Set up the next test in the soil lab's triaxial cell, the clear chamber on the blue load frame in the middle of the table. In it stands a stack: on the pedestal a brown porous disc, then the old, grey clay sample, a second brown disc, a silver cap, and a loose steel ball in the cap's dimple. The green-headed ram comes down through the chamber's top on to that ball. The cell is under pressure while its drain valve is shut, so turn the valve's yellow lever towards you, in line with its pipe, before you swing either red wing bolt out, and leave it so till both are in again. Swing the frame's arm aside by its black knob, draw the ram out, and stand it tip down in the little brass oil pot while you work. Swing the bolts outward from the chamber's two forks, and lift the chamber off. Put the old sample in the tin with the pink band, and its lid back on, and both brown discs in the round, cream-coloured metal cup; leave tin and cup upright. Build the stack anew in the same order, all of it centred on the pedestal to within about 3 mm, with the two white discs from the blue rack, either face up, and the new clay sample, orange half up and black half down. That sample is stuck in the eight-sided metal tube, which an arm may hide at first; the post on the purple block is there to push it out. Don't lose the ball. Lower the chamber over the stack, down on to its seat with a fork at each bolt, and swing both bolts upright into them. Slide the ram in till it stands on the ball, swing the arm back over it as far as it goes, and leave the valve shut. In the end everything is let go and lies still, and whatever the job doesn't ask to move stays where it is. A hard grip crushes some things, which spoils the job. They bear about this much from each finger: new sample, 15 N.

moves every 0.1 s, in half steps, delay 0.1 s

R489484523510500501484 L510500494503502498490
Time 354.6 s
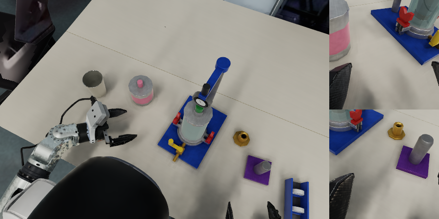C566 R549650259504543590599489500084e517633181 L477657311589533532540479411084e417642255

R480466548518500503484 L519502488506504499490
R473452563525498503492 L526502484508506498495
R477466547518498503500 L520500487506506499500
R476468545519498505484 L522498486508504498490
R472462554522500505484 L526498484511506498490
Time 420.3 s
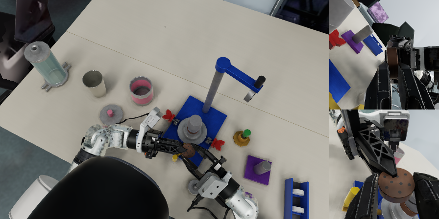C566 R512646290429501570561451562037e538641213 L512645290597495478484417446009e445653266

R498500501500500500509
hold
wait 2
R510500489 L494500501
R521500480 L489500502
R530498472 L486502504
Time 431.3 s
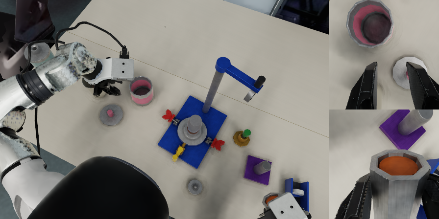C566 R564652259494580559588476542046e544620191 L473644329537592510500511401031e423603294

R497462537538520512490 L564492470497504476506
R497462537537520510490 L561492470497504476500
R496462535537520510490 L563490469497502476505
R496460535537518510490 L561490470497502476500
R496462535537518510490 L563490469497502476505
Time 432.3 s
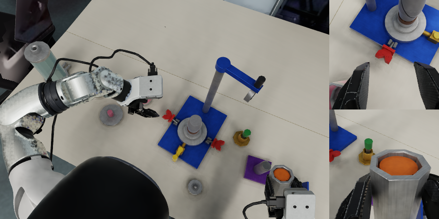C566 R565640274509538592599486496046e534638198 L498644315565576503500504400047e428611297

R493486528525508503490 L539490483499502484500e515530502
R499492524522508501490 L537488484499502484500e515528502
R499498524523510503490 L533490489502500485500
R497502525525510503490 L537490487502500485500
R494496520516504499490 L524490490503502489500
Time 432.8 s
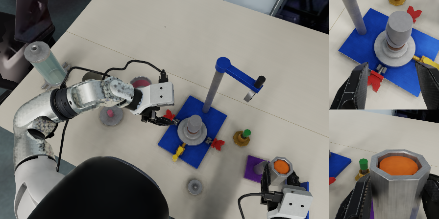C566 R566641279519521596598495482046e527645202 L507643310573568501499502400049e432618298

R493492519515502498490 L522490489501502490507
R493492519514502501490 L520490490499502491507
R493494519516502499490 L522492489499502491500
R492492517513500499490 L520492490500502493500
R490492518513500499490 L521492492502500492500
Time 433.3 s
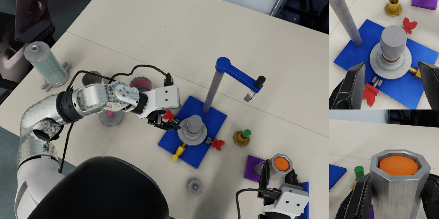C566 R567643281524513596597499476046e523647205 L511643308577564500499501400055e434620298

R490490518513500499490 L518492491500500493500
R490490518513500499490 L517492490499502491500
R488488515511498498490 L512492493500502493500
R487486513510496496490 L507492496
R486484511507496496490 L504492500
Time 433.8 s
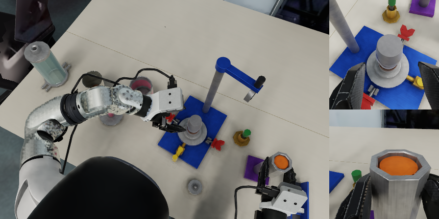C566 R568644282527509596596503472046e521648207 L514643307579561499499500400056e435622298

R485484509507496496490 L504492500
R485484509505494497490 L504492500
R485484509505494497490 L503492498
R486486508505494497490 L503494498
R490488506503496498490 L502496499
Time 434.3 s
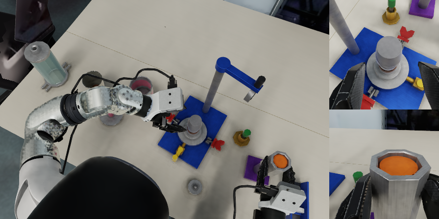C566 R567643283527507596596502473046e520648207 L514642306580560499498501400056e435622298

R495492503
R497496502
hold
hold
hold
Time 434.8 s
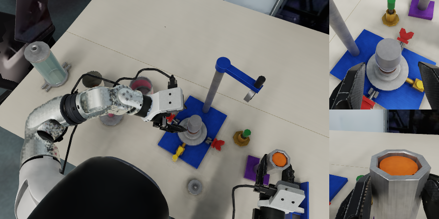C566 R566642283526506596597502474046e520649207 L514642306580560499498501400056e435622298

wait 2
R500514500 L507506500
R501528502 L514510501
R503540501 L518514503
R502548499 L518516503
R501548497 L518516503
R501556497 L520514502
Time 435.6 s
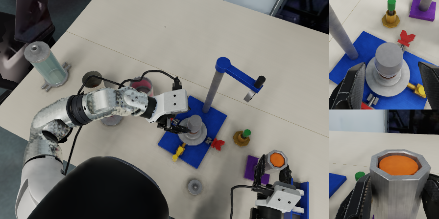C566 R567646284526503597597502474046e519649208 L517644306580559499498501400056e438624298

R499558498 L520512502501500502496
R498552497 L515512502
R498546497 L513512502
R498534497 L508506502
R497532499 L508504502
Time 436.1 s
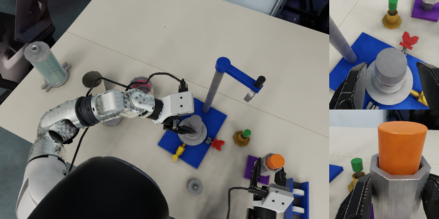C566 R567654284526504596596502474046e518649209 L521646306580560499498501400052e441625298

R496522500 L508504502
R496524500 L510506501
R496524500 L511504498
R496524500 L509504499
R496518500 L506502499
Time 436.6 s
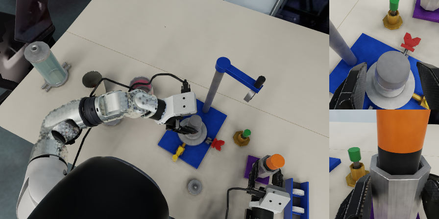C566 R567658284527505596596502473046e518650210 L522647306580560499498501400052e442626298

R496512500 L504502500
R496508500
R496508500
R496506500
R498504501
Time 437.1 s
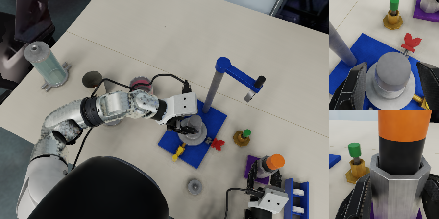C566 R567659283526505596596502474046e518650210 L522648307580560499498501400052e443626298

hold
hold
hold
hold
R500500500502500499517 L500498500499500498494
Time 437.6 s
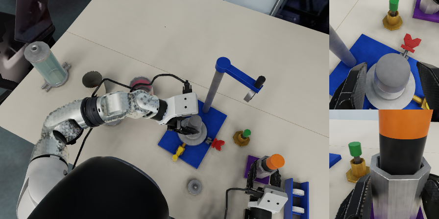C566 R567660284526505596597502474045e518650210 L523648306580560499498501400052e443626298

R500500500502500499517 L500498500499500498494
R500502500500500500513 L500500500500500500487
R501506497 L498502501500500500487
R501504497 L498502501500500500487
L498500501500500500489
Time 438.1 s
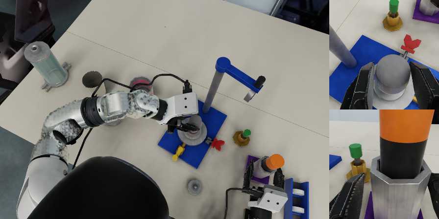C566 R567659284526504597597501474062e518650210 L523647306580560499498501400036e443626298

L498500501500498500491
L498500501500498500494
L499500498500500500494
L499500498498500501504
hold
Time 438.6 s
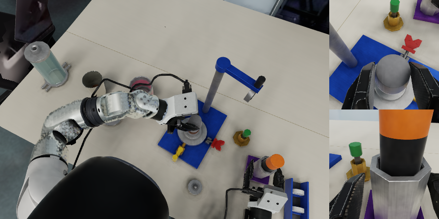C566 R567660284526505597597501474062e517650210 L523647307580559500499502400035e443626299

R495496480 L499480498
R489490460 L501460497
R485482448 L482456516499496498500
R485476448 L462462533501492497500
R461482463499488498496 L451472542501490497500
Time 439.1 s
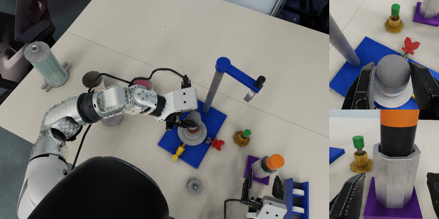C566 R565659276526506596597501474062e514649204 L520643309579561502501502400035e442623299

R437488478493476497500 L455472534498492497500
R434490491492474498500 L469474526498494497500
R428494504492470498495 L465474531500494496500
R422496510489466497500 L457476538500492496500
R440500509489472497500 L466482533500492496500
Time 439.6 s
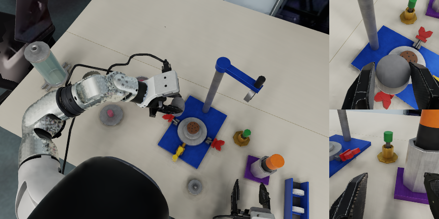C566 R552658272510512599600499490055e511646197 L510639317579561507508501400035e434619299

R447500528489472497500 L469484533500492496500
R447502547488470500500 L464488536500492496500
R453504545488474500500 L465490535501492497500
R454506547488474500500 L465494538502492496500
R455506556487472498500 L461500540501492497500
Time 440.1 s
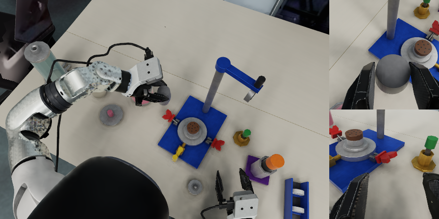C566 R540657280489519597599498512054e516646198 L502637324579561511513500401035e428616297

R457506552487472498500 L461500540503490498500
R459510551486472499500 L461500540503490498500
R459512551484474501500 L461502540503492498500
R460512550484474501500 L461502540503492498500
R475512527488484500500 L476498529503494498500
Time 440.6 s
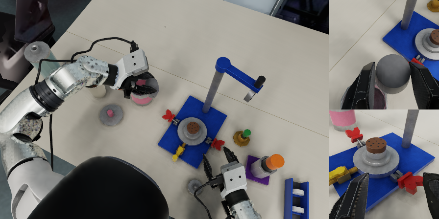C566 R531657293468527591594498533054e524647208 L494639331578560515519499402035e425615295

R480512521491488501500 L479498523502494499500
R483508522493488500500 L480498521
R483504527494488499500 L479500523502494499500
R486506523493490500500 L480500521503494498500
R490506518494492499500 L483500518
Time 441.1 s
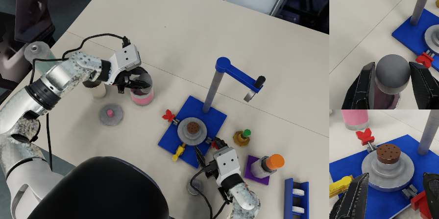C566 R526658299459531586590500543054e528647215 L490640335578560518523499403035e424615294

R491504515496492500500 L484496517
R491502515497494499500 L486496516
R493502516497494499500 L486498516503496501500
R492502517497494499500 L486500516
R496502512 L488500512
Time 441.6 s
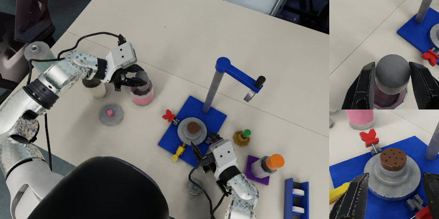C566 R524658302454534582587501549054e530647219 L487640337578560519524500403035e423615294

R497500507 L492498510
R500498504 L494498506
R500496504 L496498505
R500496504 L496498505
R500496504 L496498505
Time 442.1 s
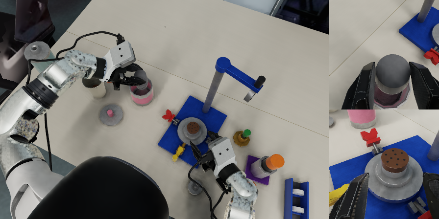C566 R523659302453535581587502550054e530646220 L487640338578560520525500403035e423615294

R502496503 L496498505
hold
hold
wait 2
R496504512 L499520498
R488508522 L497538499
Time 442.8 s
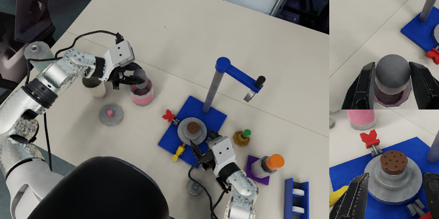C566 R523658303453534581587501550054e530646221 L486641339578560520525501403035e423615294

R488508519 L499534498
R492510517 L501528502
R493510519 L503528501
R491508520 L502532499
R494506513 L500522500
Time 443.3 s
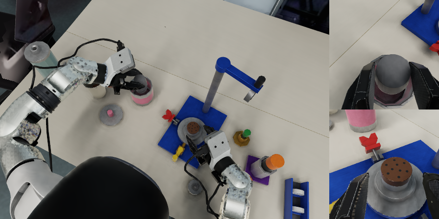C566 R521660307452534581586502550054e529647224 L486648338578560520525500403035e423618293

R496506512499502498495 L502518499
R496504512499502498495 L502518499
R494504513 L503520498
R496506512 L502520499
R496508512 L502520499
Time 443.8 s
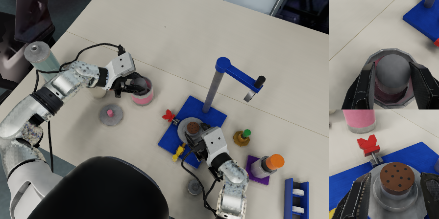C566 R520661309452535581586502550049e528646226 L485652338578560520525501403035e424620292

R496506512 L502518499
R496502509 L503510498
R498500504 L502506496
L502504496
L502502496
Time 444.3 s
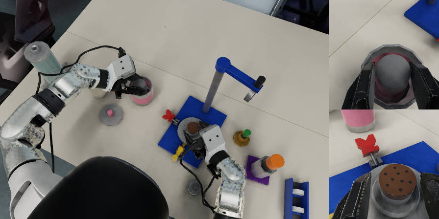C566 R519662311452535581587502550049e528646228 L485654339577560521525501403035e424621292

L503502498
L503502498
hold
hold
hold
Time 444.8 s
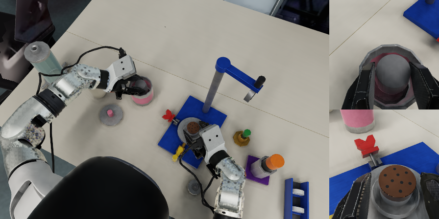C566 R519662311453535581587502550049e528646228 L486654338578560520525500403035e424622292

hold
hold
R500500500501500502494 L500500500499500498514
R500500500501500502494 L500498500499500498509
R501500502500500500487
R503504501500500500487
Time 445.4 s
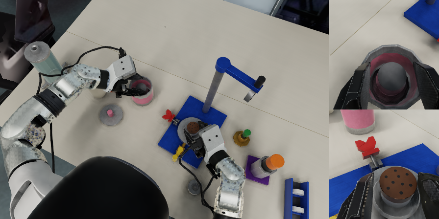C566 R519661311453535581587501550042e528646228 L486654338578559520525500403045e424622292

R503504501500500500487
R502502499498500501490
R502502499498500501494
R502502499497500499494
R502502499498500501494
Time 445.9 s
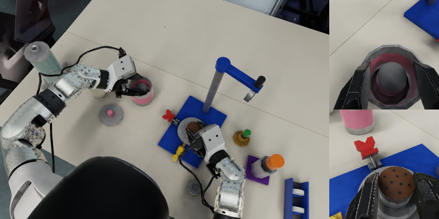C566 R519661311453534581587501550034e528646228 L486654339578559520525500403045e424622292

R502502499498500501504
hold
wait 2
R499482498 L500484500
R499462498 L500468500
R493458493512492488500 L508468483498506497500
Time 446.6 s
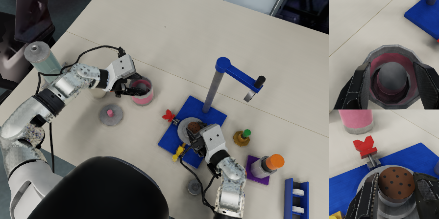C566 R520661311454536581587502549034e528646228 L485653339578559521526500403045e424621292

R487458489523484476500 L517476466498514492500
R483468487530480468500 L520484457496520490500
R480470486531478467500 L520482457498520489500
R480470486533478466500 L520480460498520489495
R479472485533478466500 L520480457498520489495
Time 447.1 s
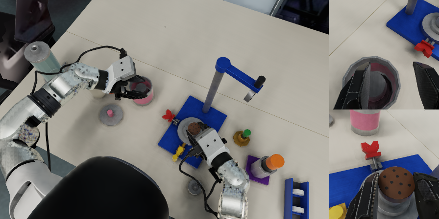C566 R518656308452534581581481556034e531646224 L488648332582556511516497401044e422619292

R478472483533478466500 L520482457500520488500
R480474482531478467500 L519484458498520489500
R481472484531476467500 L519482458498522489500
R481472484532476468500 L519482458498520489500
R481474481532478468500 L518482456498520489495
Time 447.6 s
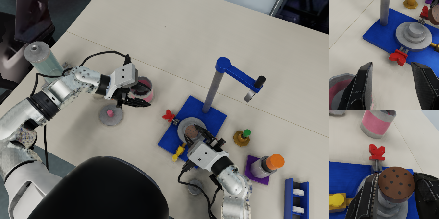C566 R515652304447530579563451560034e533644220 L491645323587550498501494400040e421620291

R483478480531480467500 L519482455498520489495
R484478482531480467500 L519482458498520489500
R483474484532480468500 L518484456498520489500
R482474483532478468500 L519486455497522488500
R485476483532480468500 L519486455497522488500
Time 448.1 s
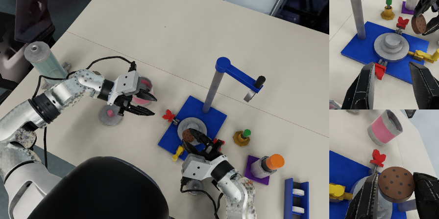C566 R513649300442528576538427556034e536643218 L494641314589544484486493401036e421620290

R487476482531480470500 L519486455495520489500
R487476482531480470500 L518486454496520490500
R488474484531480470500 L518484454495522489494
R488474484532480468500 L518484454495522489494
R491478489523486481500 L513490468498514492500
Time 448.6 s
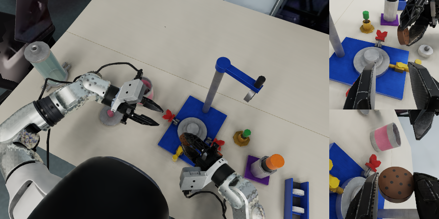C566 R510646296438528573511411544034e539640217 L497638305588536470471493405032e422622290

R491480489522488482500 L512492469499512494500
R491478489520488483500 L511492472499512494500
R491478489522488482500 L512492469498514492500
R493480493517492490500 L508494479497510495500
R494482494515492491500 L507494481498508497500
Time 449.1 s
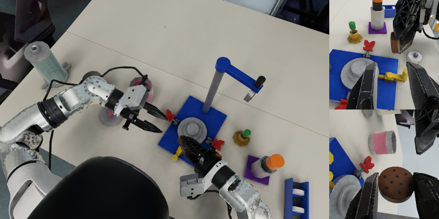C566 R509644294435529571494406533034e541639217 L499636300587532463463493407031e423623291

R496482493515492491500 L507494481498508497500
R495484491514492489500 L508496479497510495500
R495484491514492489500 L510496478497510495500
R493482493514492489500 L508494479497510495500
R495484496512492493500 L507496484498508497500
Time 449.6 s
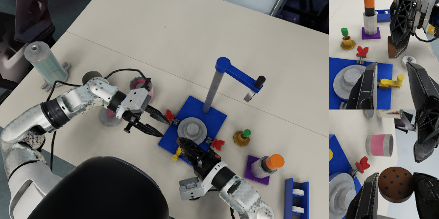C566 R508643292434529570485405526034e542638217 L500635297586529458458494410031e424624291

R496486498510496496500 L504498488
R499488498507498500500 L503500493
R502492499 L503500493
R499490498 L503500493
R499492498 L501500494
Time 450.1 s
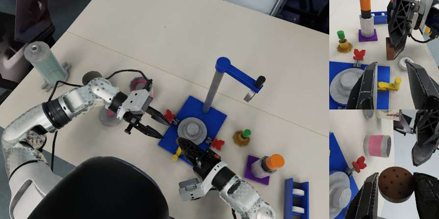C566 R507642292434529569482404522034e542638217 L501635295585528456455493411031e424624291

R499494498 L502500496
R499496498
R497496499
hold
hold
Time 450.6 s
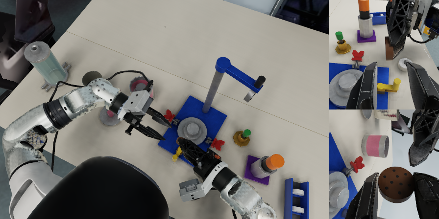C566 R507641292434527570482404521034e542638217 L501635295585528455455493411031e424624291

hold
hold
L512504493500500500495
L523508488499500503495
L528512485
L516512492
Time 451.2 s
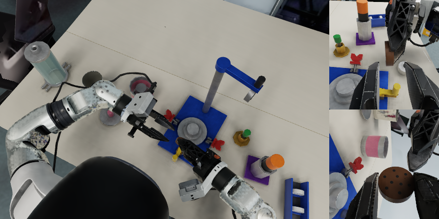C566 R507641292433527569482404520034e542638217 L503635293585527454454493411026e426625292

L512512493
L512510493499500503500
L514510492
L515510493
L513510494
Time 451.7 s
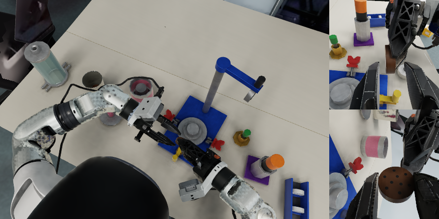C566 R507641292433527569482404520034e542638217 L507636291584527453454491412026e428627292

L515510493500500504500
L509508495
L505506497
L500506500
hold
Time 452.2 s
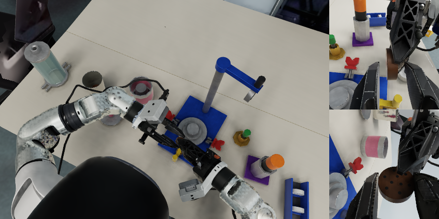C566 R507641292433527569482404520034e542638217 L509637290584528453454490412026e430628293

hold
L500502500502498499494
L500502500500498500494
L500500500500500500487
L500498500500500500488
L501498502500500500491
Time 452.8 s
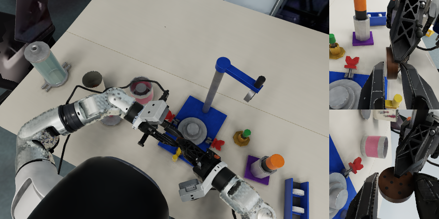C566 R507641292433527569482404520034e542638217 L509638290584528454455490411014e430628293

L501500502500500500493
L498500501500500500495
L498500501500500500494
R500502500499498498515 L498500501500500500504
R500502500499498498515
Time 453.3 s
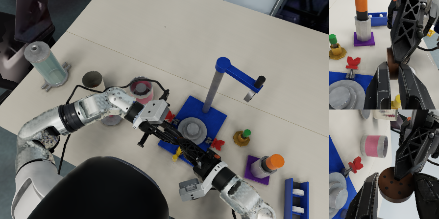C566 R507640292433527570483404520037e542638217 L509637290584528454455491411010e430628293

R503502501499500498509 L500502500
R504502500
hold
hold
hold
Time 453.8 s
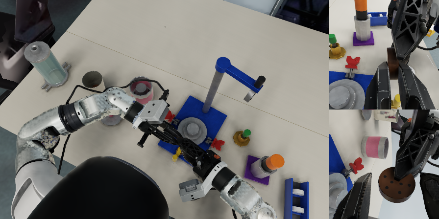C566 R507641292433527569482404521048e542638217 L509638290584528454455491411010e430628293

hold
R511496491 L497498502
R520492479 L490496504
R525488473 L488496507
R524482471 L488494507
R534490475488502503500 L475494517504500507500
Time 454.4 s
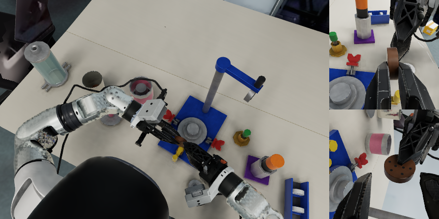C566 R511640288434529569481404522048e544635214 L508638291584529454455491411010e428627293

R544500476473504502500 L462498530512500516500
R551510476462506500494 L455502537515500521500
R552516478458508500494 L455502537518500522500
R553516479458508500491 L452504541519498523500
R555516478456510501494 L451504542521498522500
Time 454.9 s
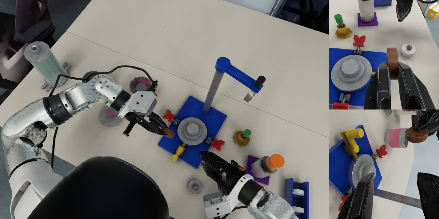C566 R521642282437546563480412544042e550626210 L499638297579544458455494411010e425620293

R557516479456510501492 L451504542519498523500
R558518476456510501495 L452504544519498523500
R559518478457510498493 L452504544521498522500
R560518475457510498495 L449508543519498523500
R561518477459514495495 L449508543520500525500
